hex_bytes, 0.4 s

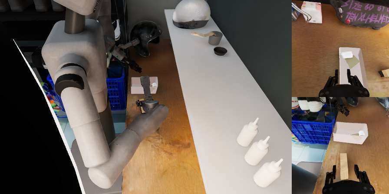R -11 762 755, -16 57 81, 98 0 19, 51. L -43 754 1041, 75 66 -9, 2 -15 -99, 25. Camera 873, 0 69 72, 100 0 0

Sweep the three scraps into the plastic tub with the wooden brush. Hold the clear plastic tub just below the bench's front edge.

done
